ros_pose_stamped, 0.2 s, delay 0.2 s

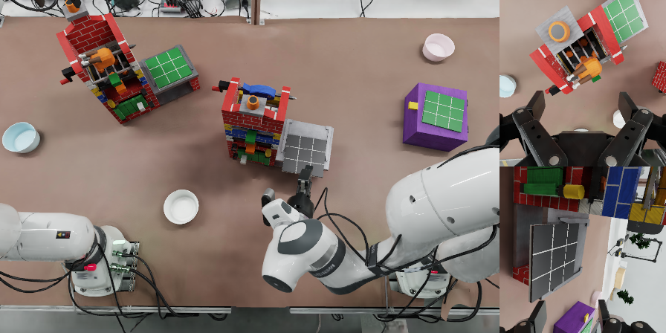R 193 -143 223, 84 -32 -44, 49 10 86, 59. L 546 501 492, 0 -4 -100, -5 -100 4, 88. Camera -68 31 1063, 32 0 -95, 1 -100 0
right_pose: {position: {x: 0.1930, y: -0.1428, z: 0.2230}, orientation: {x: 0.627, y: 0.572, z: 0.237, w: 0.473}}
right_gripper: {position: 0.0587}
left_pose: {position: {x: 0.5455, y: 0.5013, z: 0.4921}, orientation: {x: 0.999, y: -0.027, z: 0.001, w: 0.021}}
left_gripper: {position: 0.0876}

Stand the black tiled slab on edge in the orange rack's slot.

right_pose: {position: {x: 0.1930, y: -0.1416, z: 0.1350}, orientation: {x: 0.536, y: 0.511, z: 0.442, w: 0.506}}
right_gripper: {position: 0.0582}
